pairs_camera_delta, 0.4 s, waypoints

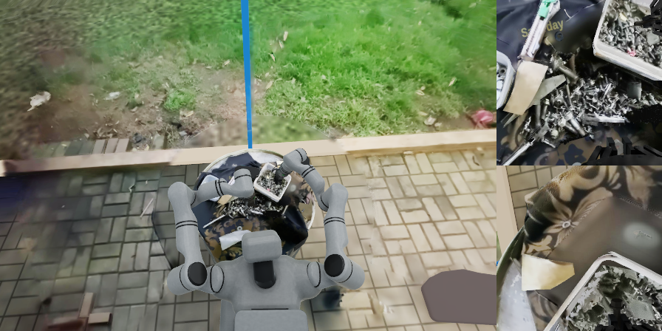R 141 73 1340, -16 32 93, -2 94 -33, 8. L 14 182 1174, 9 40 91, 98 11 -14, 14. Camera 1204, -2 -56 -83

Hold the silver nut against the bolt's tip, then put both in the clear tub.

R: position x=+3 y=-1 z=+1 rotation rx=+0.2 ry=+0.7 rz=-0.4 grip=+13 | L: rotation rx=+0.0 ry=+0.0 rz=-0.1 grip=-14
